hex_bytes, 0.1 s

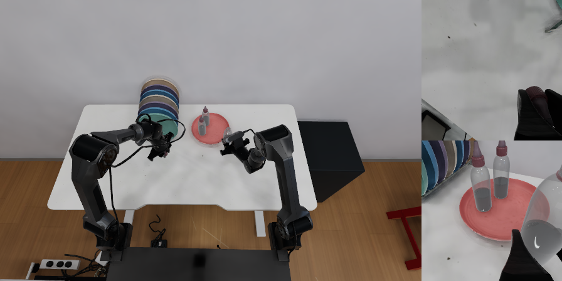R 73 922 576, -43 42 80, 89 1 46, 37. L -210 890 486, 5 100 9, 57 -10 81, 21. Camera 1011, -1 85 53, 100 1 0

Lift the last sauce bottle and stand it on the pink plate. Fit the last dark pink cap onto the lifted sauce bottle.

7F374C7DE7F580E7F9FFF7B283E7A97CF7EB7A0FFF
